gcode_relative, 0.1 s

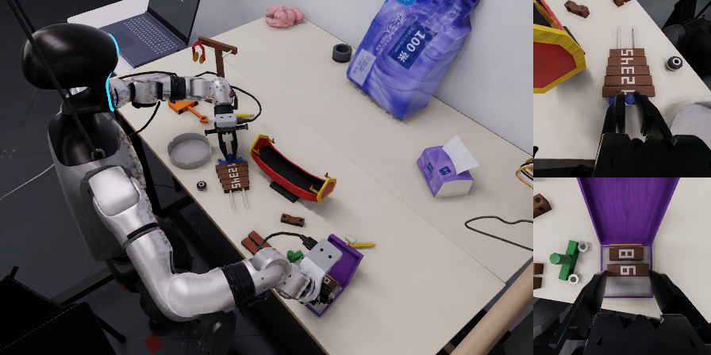R 290 -330 26, 49 16 -86, 31 -95 0, 58. L 297 89 32, -21 -65 -73, -95 31 0, 14. Camera -8 -657 851, 32 58 -75, 88 -48 0

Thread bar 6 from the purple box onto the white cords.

T1 G91 G1 X-1.4 Y2.4 Z11.0 A0.2 B0.3 C0.3 S47.5
T2 G91 G1 X-0.2 Y-0.5 Z-0.2 A0.0 B0.0 C0.0 S0.0
